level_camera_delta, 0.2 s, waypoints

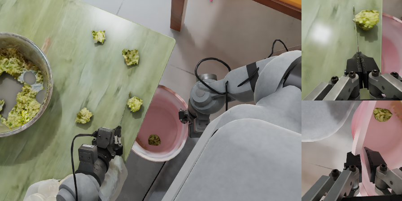R 121 1292 146, -14 99 -9, -99 -14 -2, 11. L -97 1153 109, 26 77 59, 97 -18 -19, 1. Camera 1707, 0 99 17, 100 0 0

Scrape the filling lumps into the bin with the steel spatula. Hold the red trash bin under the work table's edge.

R500500500500500500489 L529499493499502500499
